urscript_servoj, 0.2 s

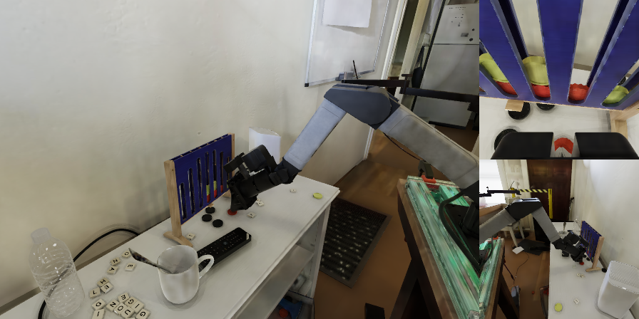R joints -7 149 87 25 0 0, 578 -67 18, 79 -9 -61, -12 -99 0, 0. Camera 318 567 504, 32 -85 -41, -94 -35 0
servoj([-0.1147, 2.6044, 1.5176, 0.4346, 0.0032, 0.0021])
rq_move(255)

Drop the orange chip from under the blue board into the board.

servoj([-0.1224, 2.6340, 1.5426, 0.4490, -0.0052, 0.0005])
